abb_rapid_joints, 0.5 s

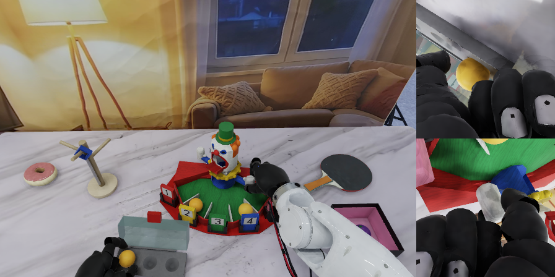R joints -76 -58 49 -89 -31 20 -4, 536 -120 93, 30 57 -76, -89 46 -1, 27, tips -56 -110 191, -44 -147 200, -50 -116 104, -25 -109 113, -14 -106 107. L joints 123 -62 -78 -97 36 -5 22, 347 200 27, 48 -75 -45, 82 56 -6, 48, tips -31 108 212, -16 160 215, -23 116 122, -2 109 119, 11 106 111. Camera 82 -8 695, 72 1 -69, 0 -100 -1
T_ROB_R: MoveAbsJ [-76.3,-57.6,49.1,-88.8,-30.6,19.6,-4.3], vmax, fine, tool0;
T_ROB_R: g_MoveTo 26.8;
T_ROB_R: Set_thumb [-56.4,-110.3,190.9];
T_ROB_R: Set_index [-44.3,-146.6,199.9];
T_ROB_R: Set_middle [-49.8,-115.8,103.5];
T_ROB_R: Set_ring [-25.5,-108.7,112.8];
T_ROB_R: Set_little [-14.1,-106.3,107.4];
T_ROB_L: MoveAbsJ [122.9,-62.3,-78.1,-97.0,35.8,-5.1,21.8], vmax, fine, tool0;
T_ROB_L: g_MoveTo 48.3;
T_ROB_L: Set_thumb [-30.5,108.0,211.9];
T_ROB_L: Set_index [-16.1,159.6,215.0];
T_ROB_L: Set_middle [-23.3,116.3,121.7];
T_ROB_L: Set_ring [-2.4,109.3,119.1];
T_ROB_L: Set_little [11.3,106.0,111.3];

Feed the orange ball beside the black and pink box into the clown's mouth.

T_ROB_R: MoveAbsJ [-78.5,-60.3,48.7,-91.5,-32.3,27.5,-6.4], vmax, fine, tool0;
T_ROB_R: g_MoveTo 26.3;
T_ROB_R: Set_thumb [-56.4,-110.2,190.9];
T_ROB_L: MoveAbsJ [122.6,-62.2,-78.1,-96.7,35.8,-5.6,21.6], vmax, fine, tool0;
T_ROB_L: g_MoveTo 25.7;
T_ROB_L: Set_thumb [-23.7,114.1,210.3];
T_ROB_L: Set_index [-10.3,148.5,210.1];
